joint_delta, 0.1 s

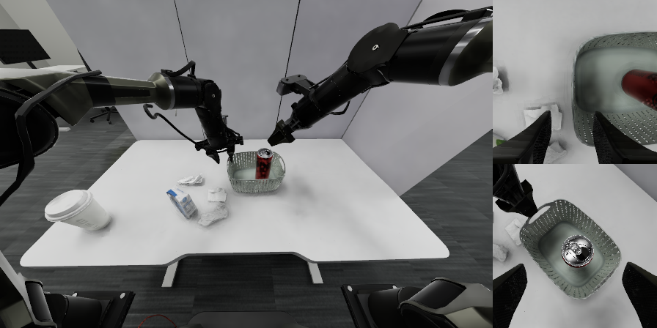R joints 18 89 -76 22 52 -42, 354 -118 248, 37 46 -80, 77 -64 -1, 90. L joints -33 115 -97 -1 66 -33, 369 54 140, 12 -12 -99, 4 -99 12, 39. Camera 12 -13 453, 73 -1 -69, -2 -100 0

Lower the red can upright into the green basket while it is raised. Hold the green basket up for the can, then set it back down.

R500500500500500500501 L501470507501513500501
